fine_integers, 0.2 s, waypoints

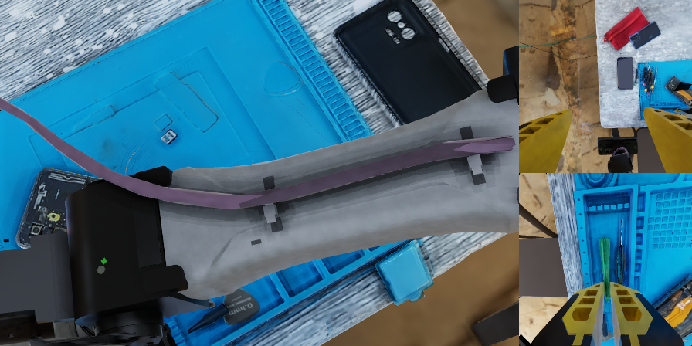R 166 105 34, -6 25 -97, 100 -2 -6, 7. L 275 443 307, 46 -1 -89, -2 -100 0, 94. Camera 56 30 667, 28 -16 -95, -50 -87 0
16632,10476,3369,-20855,-20371,-1936,745,27523,44304,30707,30428,-247,7488,9434

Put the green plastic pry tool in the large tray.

16117,10691,2153,-20800,-20430,-1645,1568,27515,44307,30704,30427,-247,7483,9440
